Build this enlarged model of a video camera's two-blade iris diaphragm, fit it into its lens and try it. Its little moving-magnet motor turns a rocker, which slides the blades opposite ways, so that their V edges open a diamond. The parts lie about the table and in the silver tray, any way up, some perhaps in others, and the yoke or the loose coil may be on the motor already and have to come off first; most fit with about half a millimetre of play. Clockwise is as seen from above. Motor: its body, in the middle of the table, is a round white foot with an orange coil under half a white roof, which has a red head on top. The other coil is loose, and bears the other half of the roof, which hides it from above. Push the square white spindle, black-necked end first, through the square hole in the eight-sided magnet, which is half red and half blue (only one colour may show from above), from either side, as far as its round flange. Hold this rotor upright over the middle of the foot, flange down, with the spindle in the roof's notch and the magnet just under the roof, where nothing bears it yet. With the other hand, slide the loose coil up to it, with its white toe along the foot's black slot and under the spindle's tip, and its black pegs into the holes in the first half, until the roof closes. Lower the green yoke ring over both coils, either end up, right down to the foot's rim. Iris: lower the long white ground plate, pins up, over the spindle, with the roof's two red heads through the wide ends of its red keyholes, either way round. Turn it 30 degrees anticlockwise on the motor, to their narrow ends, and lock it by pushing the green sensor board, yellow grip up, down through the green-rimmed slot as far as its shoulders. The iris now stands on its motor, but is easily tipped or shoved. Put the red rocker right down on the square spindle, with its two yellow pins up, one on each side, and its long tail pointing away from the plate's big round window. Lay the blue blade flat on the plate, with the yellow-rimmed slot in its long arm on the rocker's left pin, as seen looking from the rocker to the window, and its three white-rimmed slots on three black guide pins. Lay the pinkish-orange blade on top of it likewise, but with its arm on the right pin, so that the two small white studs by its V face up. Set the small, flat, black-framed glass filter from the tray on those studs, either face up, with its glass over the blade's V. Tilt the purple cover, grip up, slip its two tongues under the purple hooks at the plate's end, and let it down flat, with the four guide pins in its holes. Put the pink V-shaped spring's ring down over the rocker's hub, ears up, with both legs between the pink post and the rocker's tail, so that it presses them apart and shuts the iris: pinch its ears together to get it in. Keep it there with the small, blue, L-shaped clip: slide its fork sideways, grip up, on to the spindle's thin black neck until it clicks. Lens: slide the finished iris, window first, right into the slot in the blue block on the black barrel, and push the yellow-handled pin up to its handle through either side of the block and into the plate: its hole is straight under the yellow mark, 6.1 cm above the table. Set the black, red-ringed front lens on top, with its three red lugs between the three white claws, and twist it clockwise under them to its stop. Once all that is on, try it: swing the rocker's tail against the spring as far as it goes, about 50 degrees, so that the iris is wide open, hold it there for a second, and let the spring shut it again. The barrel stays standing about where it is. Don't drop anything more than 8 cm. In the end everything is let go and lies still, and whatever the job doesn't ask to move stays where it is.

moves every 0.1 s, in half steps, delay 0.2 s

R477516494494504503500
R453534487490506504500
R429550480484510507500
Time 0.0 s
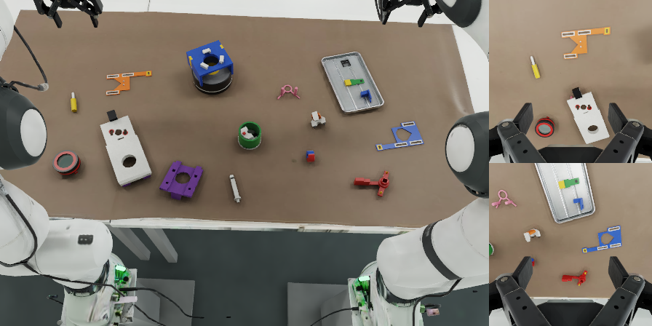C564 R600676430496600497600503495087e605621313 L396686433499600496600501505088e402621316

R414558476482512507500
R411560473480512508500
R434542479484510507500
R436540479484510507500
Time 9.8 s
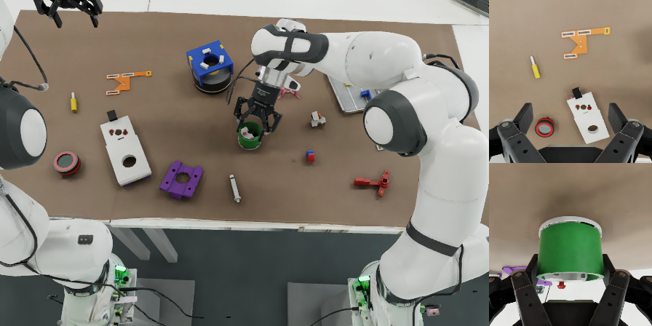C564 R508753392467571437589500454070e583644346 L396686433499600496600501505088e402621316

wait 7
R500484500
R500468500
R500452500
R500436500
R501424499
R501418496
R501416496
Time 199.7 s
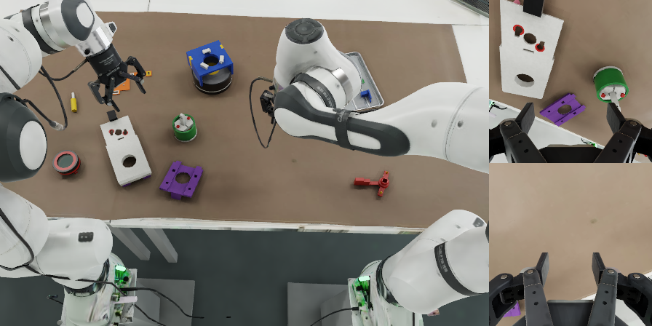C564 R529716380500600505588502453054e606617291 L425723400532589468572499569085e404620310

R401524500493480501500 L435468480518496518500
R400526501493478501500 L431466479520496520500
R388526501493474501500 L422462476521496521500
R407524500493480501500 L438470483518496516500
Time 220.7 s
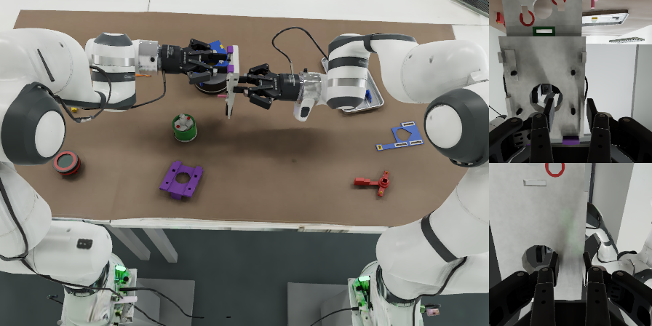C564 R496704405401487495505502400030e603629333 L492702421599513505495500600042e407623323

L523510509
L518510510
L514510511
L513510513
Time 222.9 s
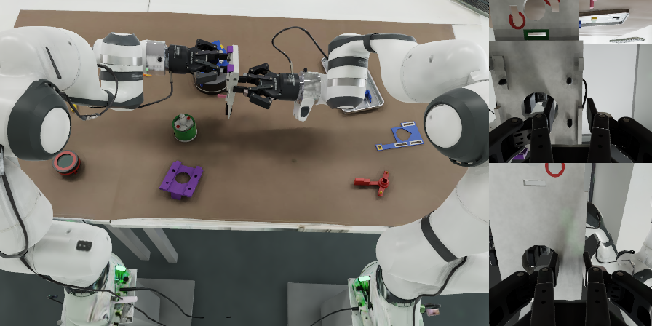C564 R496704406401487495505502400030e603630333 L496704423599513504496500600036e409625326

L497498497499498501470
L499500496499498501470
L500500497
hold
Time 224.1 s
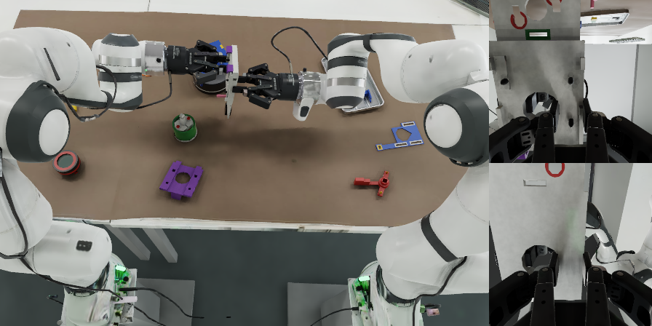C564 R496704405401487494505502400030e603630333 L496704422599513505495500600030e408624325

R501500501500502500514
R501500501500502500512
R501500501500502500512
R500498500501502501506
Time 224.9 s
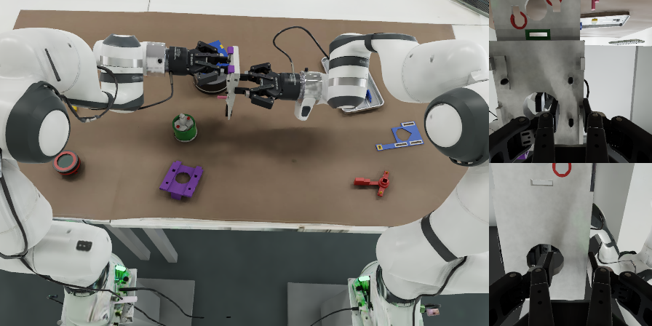C564 R497704406401487495505502400041e603630333 L496704422599514505495501600030e409624324

R494498494 L497498503
R494500494 L497498503
R496500496 L497498503
R499500496 L497498503
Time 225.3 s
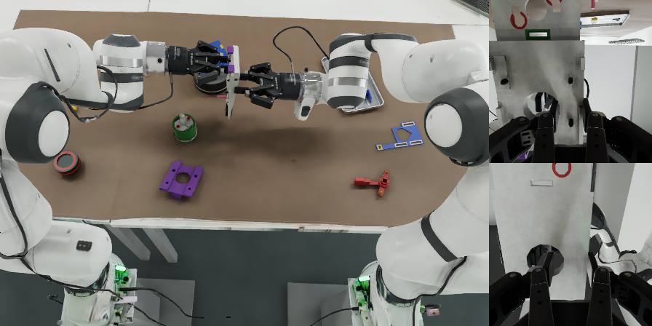C564 R497704406401486495504502400041e603630333 L496704422599514505495500600030e409624324

L497498503
L497498503
hold
hold
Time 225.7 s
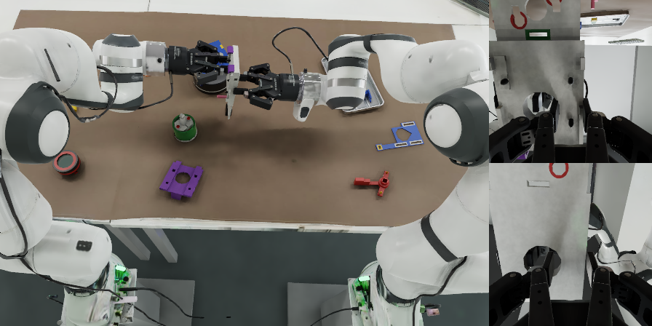C564 R496704406401486495504502400041e603630333 L496704422599514506494500600030e409624324

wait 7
R514500500
R530502501
R554506503501500496500
R574510503503500494500
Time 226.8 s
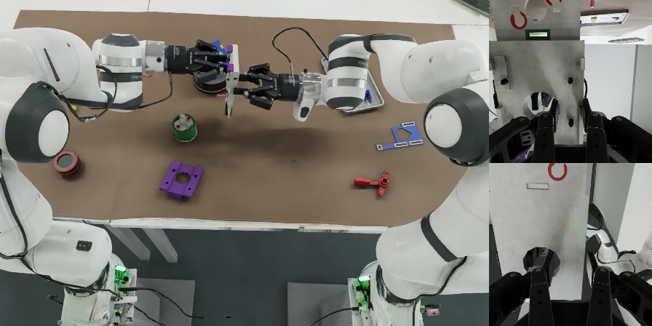C564 R496704406401486495504502400041e603629333 L496703422599513505494500600030e408624324

R588512495511498480500
R595512488520496466500
R598506479527496456500
R598500473530496451500
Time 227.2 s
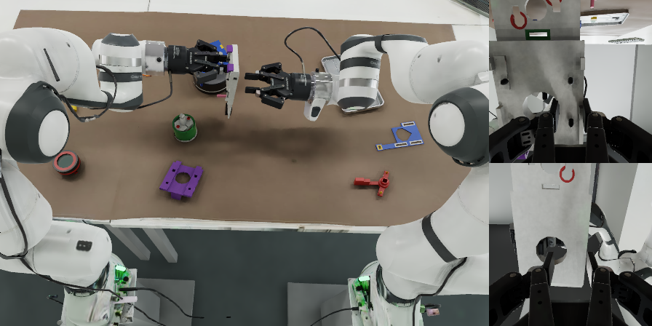C564 R506706408401489497503504400041e605628331 L496703422599513505494500600030e408624324

R596500469531496446500
R598502468531496444500
R598504471528494444500 L500474500
R599506472527494445500 L497444500
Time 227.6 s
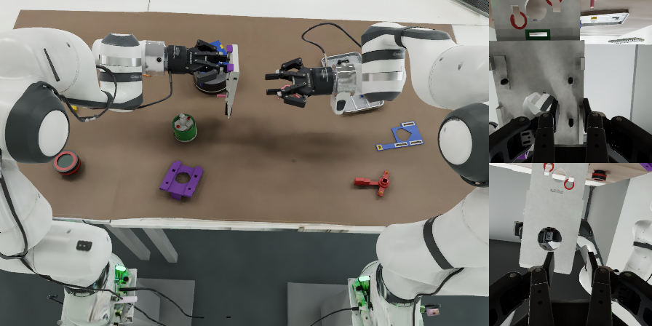C564 R520705406401509495507519402041e604623319 L496703422599513505494500600030e408624324

R574506480517496458500 L497444500
R575506482516496459500 L492428497507502504490
R582510480517494455500 L487422490514504509490
R595510482521492451500 L484430487528506514490
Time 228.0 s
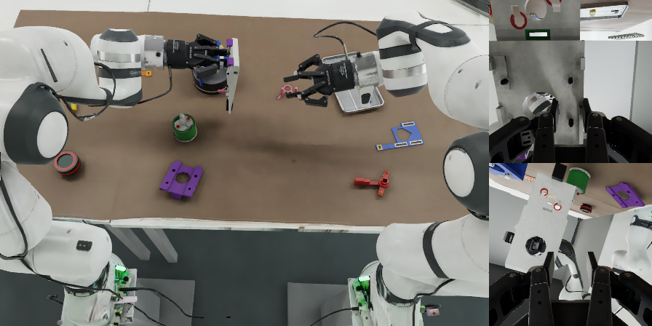C564 R532704402405531495515531406041e602619304 L496698424599512506495499600030e408623323

R603504482524492448500 L482442487538508518490
R606498482523492446500 L483458489544508521490
R608498481524490445500 L482470493549508524490
R608498481523488446500 L482476496552508524490
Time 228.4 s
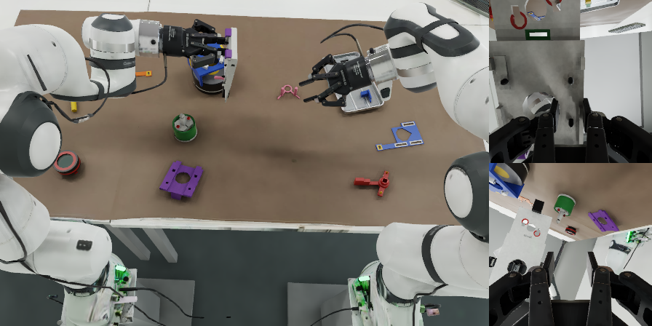C564 R543705399414551494528537411041e600618295 L495688423599516504499486599030e408621317

R608498481523488446500 L480478497554510523490
R609498482523486446500 L477478500554510523490
R610496483523484446500 L475480500554512523490
R610496483523482446500 L472482500554512523490
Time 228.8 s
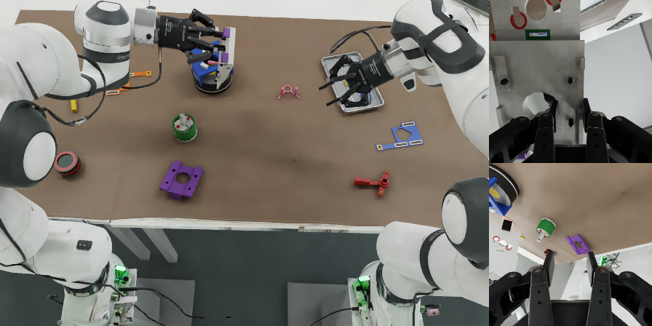C564 R557704395429571495544538419041e597618286 L493684422597524503506463593030e407620313

R610494486521480448500 L469482500554514523490
R612492488521478448500 L466486500554514523490
R612492488520476449500 L465490501554516523490
R613490489519474448500 L463496503554516523490
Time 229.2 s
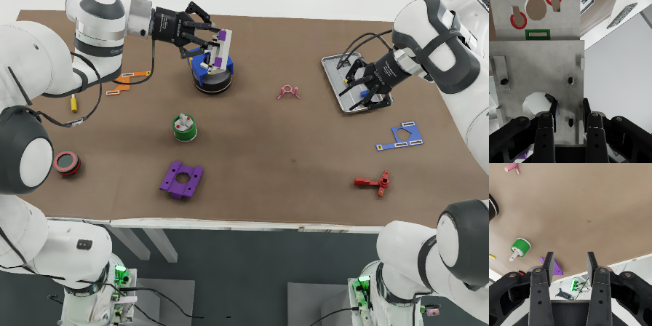C564 R571704392449586496561532428041e594619278 L489681422595532502518442580030e407620310

R613488489516474448500e470514462 L463500503554518523490
R613488489516474448500e469514463 L463504503554518523490
R612486488513474448500 L463506503552520521490
R602488489511476449500 L466506503551522523490
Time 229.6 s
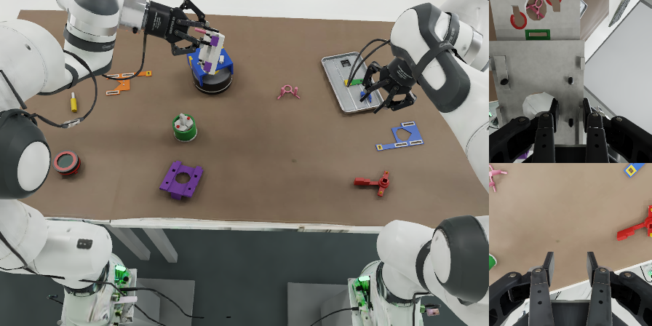C564 R586703389471596497577521439041e591621273 L485681422591540502531427561030e407619308

R592488490510478453500 L466508503551522523490
R566490496509484466500 L475504503540516517490
R545492503509492477500 L475504503540516517490
R533492507507496484500 L473508501542520517490
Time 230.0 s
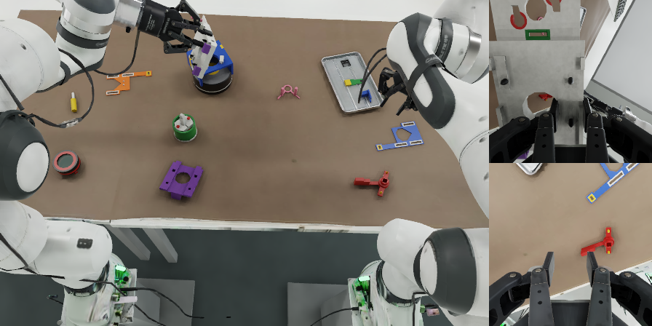C564 R598702386491600497586506450041e588622269 L481683423588548501544419540030e406619307

R530492510507498487500 L469510503547524521490
R527492510507498487500 L467512504549526521490
R525492511507498487500 L476506504538518516490
R520492509504498490500 L479504504534516514490
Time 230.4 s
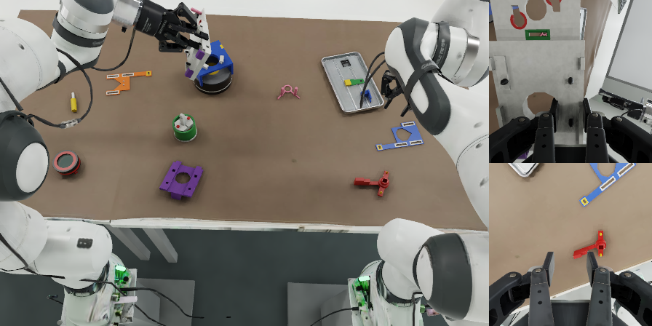C564 R600702385495600498587503451041e587623268 L478685422584554501553417519030e406619307

R511494503503498494500 L479506504534516514490
R506496503 L477506503534518514490
L477506503535518516490
L477506503534520517490
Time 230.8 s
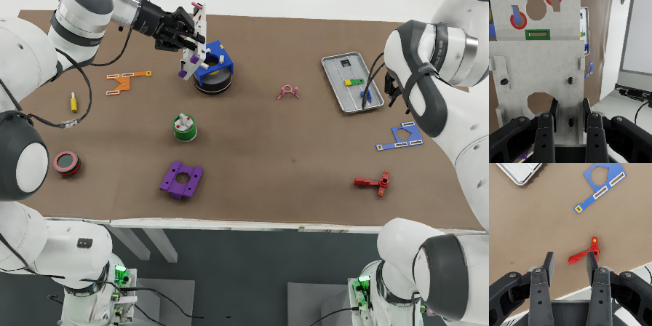C564 R603701386499600500588501452041e586623267 L475687423581558501558419502030e406619307

L476504504535520516490
L482500504527514513490
L487496504520508509490
L490494504516504507490
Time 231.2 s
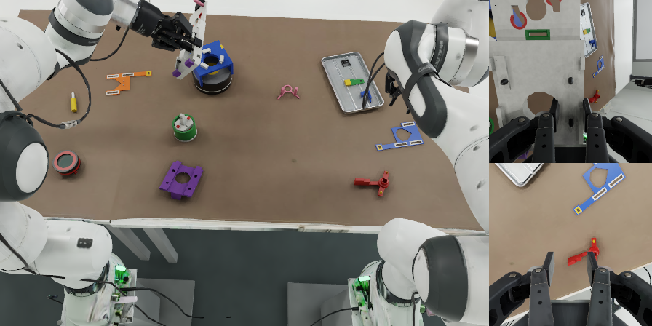C564 R603701386500600501588501453041e586623267 L473689423578563501562423486030e406619307

L490494504514502506490
L492494503511502506490
L492494503511502506490
L494494500508500503490
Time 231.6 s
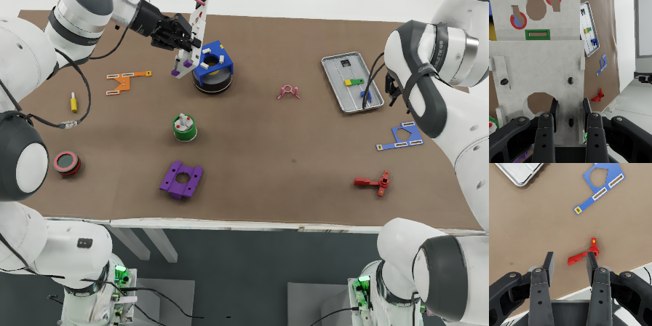C564 R603701386500600501588500453041e586623267 L472690423577564501563424482030e406619306

L497494500506500503490
hold
L500504497
L501506496
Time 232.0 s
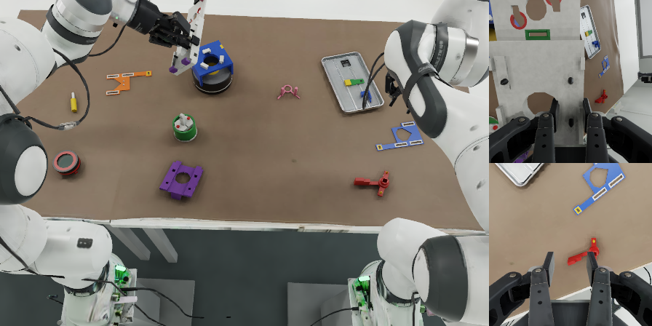C564 R603701386500600501588500453041e586623267 L471688424576565503564426479030e406619305

L501506496
L503504497
hold
hold
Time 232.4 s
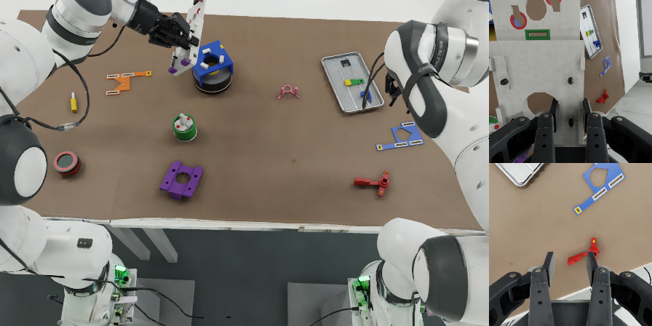C564 R603701386500600501588500453041e586623267 L471689423576565503564427479030e406619305

L494506500511510506490
L487512501521520510490
L482518501531528514490
L479520501532532516490
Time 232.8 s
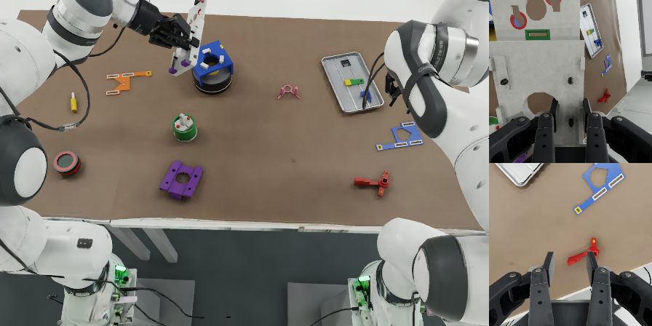C564 R603701386500600501588500453041e586623267 L471689423575566503565428475030e406619305

L479522501534534517490
L479522501534536517490
L479522501532538516490
L480522500532538516490
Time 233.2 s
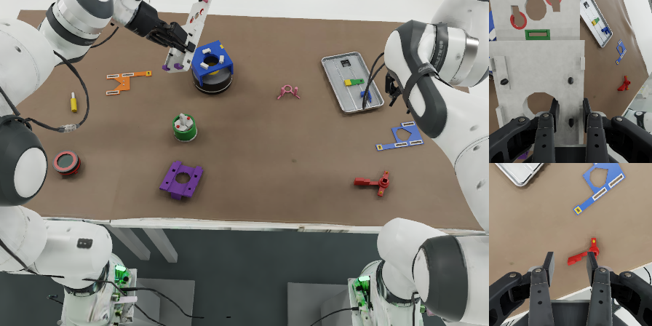C564 R603701386500600501588500453041e586623267 L468692423569572503564440452030e406619305

L480524503531538517490
L480526503531538517490
L482526504528540517490
L482526504528540517490
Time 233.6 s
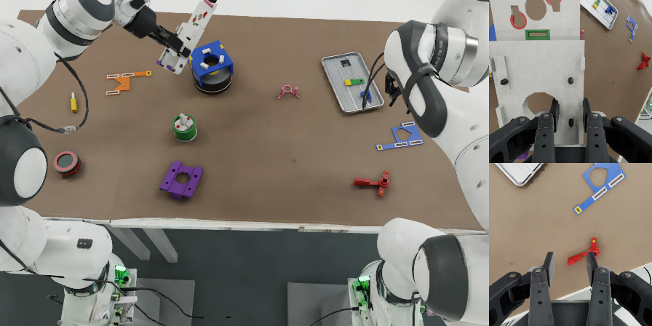C564 R603701386500600500588500453041e586623267 L464696423563577503557456431030e406619305

L482526504528542517490
L483528506527542516490
L483528506525542517490
L483530506525542517490
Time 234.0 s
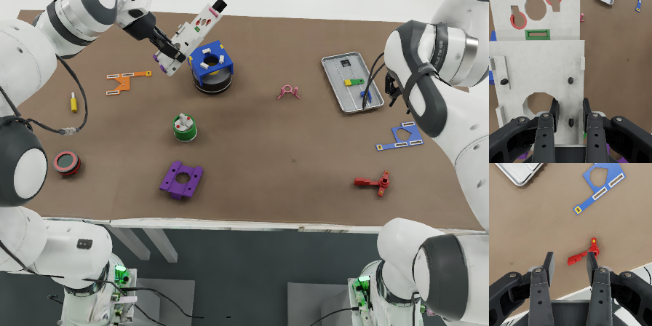C564 R603701386500600500588500453041e586623267 L461699423556583503544473414030e406619305

L484530507523544517490
L484532507523544517490
L486532508521544516490
L486534511520544517490
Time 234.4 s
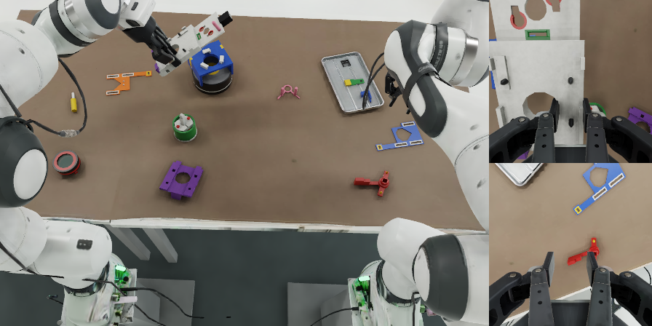C564 R603701386500600500588500453041e586623267 L458702423549587503525489404030e406619305

L486534511520546517490
L486536511517546517490
L486536511517546517490
L486536511516548516490
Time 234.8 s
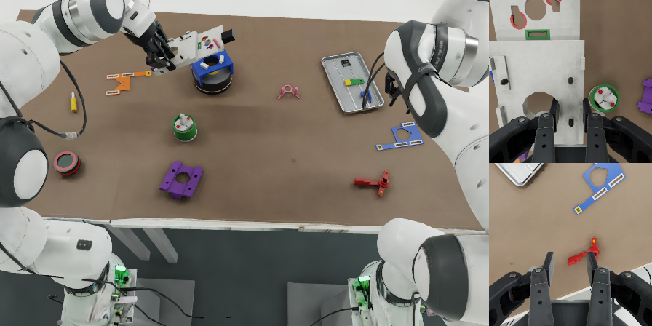C564 R603701386500600500588501453041e586623267 L454706422541591503502502400030e407619305

L487536513514548517490
L489536511513548516490
L489536511513548516490
L489536511511548517490
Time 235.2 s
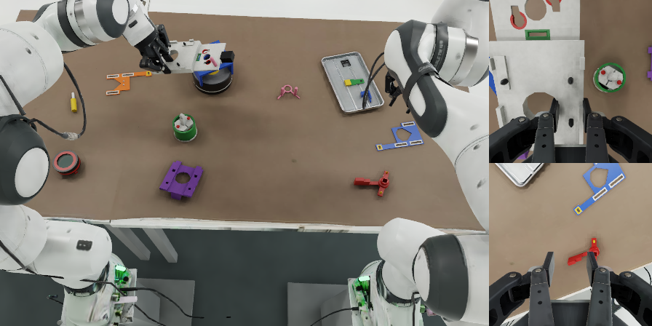C564 R603701387500600501588501453041e586623267 L451710423533594502476511403030e407619306

L486538511510548516490
L487538510510548516490
L487538510507548516490
L487538510507548516490
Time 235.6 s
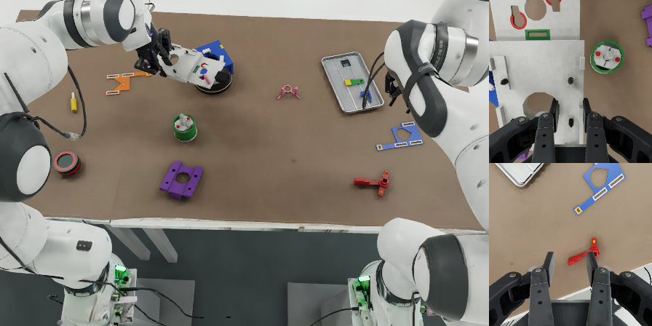C564 R603701387500600501588501453041e586623267 L449714423525597502451515414030e407619308

L487538510506550517490
L489538511506550517490
L490538510504550516490
L490540510503550517490
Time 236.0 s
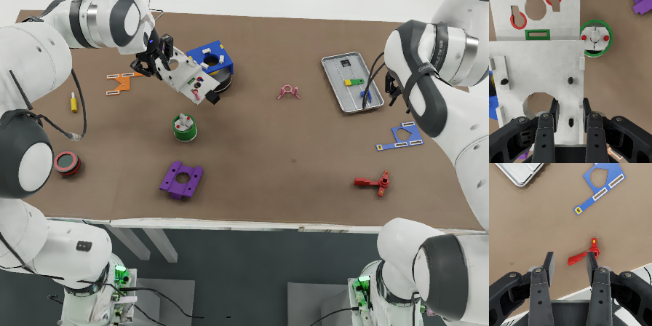C564 R603701387500600501588501453041e586623268 L446717423517599502430513430030e408620309

L491540508501546516490
L494536508500540514490
L496534507499534510490
L497532508499532510490
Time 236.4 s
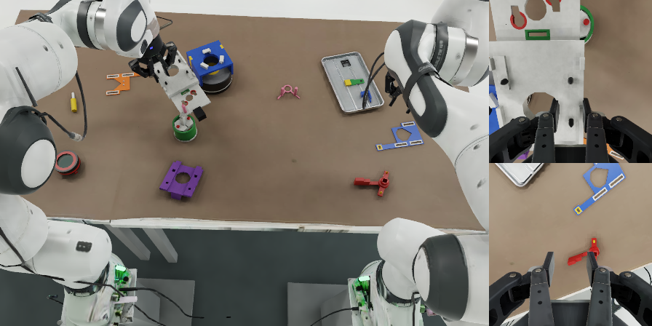C564 R603701387500600501588501453041e586623268 L444721423509600502413508451030e408620311

L497532508497532511490
L497532508497532511490
L500528508497524508490
L500520508496514504490
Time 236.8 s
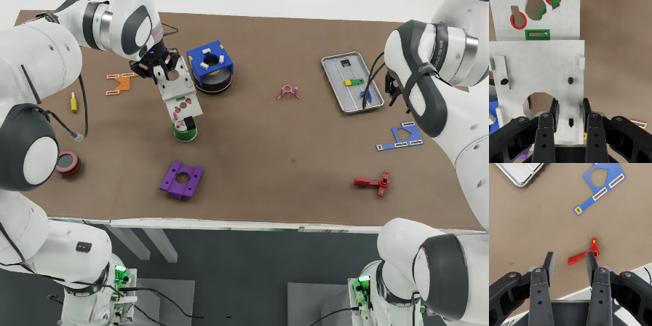C564 R603701387500600501588501453041e586623268 L444724423503600501406504467030e409620313

L500516508496506501490
L500512508
L500512508
L500512508
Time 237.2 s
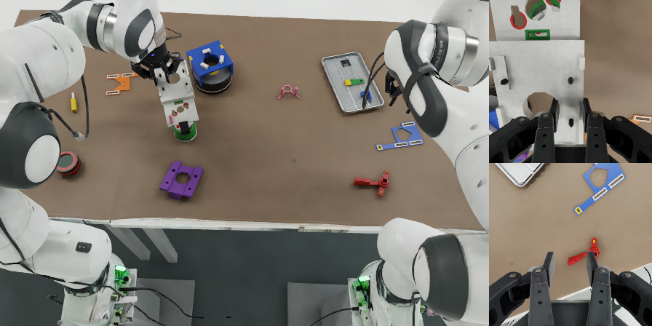C564 R603701387500600501588501453041e586623268 L444726423501600501403502475030e409621314

L500510508
L500506508
L500502508
L499498504
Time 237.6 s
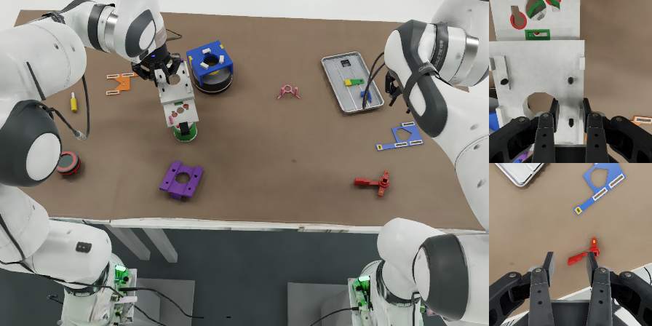C564 R603701387500600501588501453041e586623268 L444727423501600500403501475030e409621315

L497496500
L497496497
L496496496
L496498496
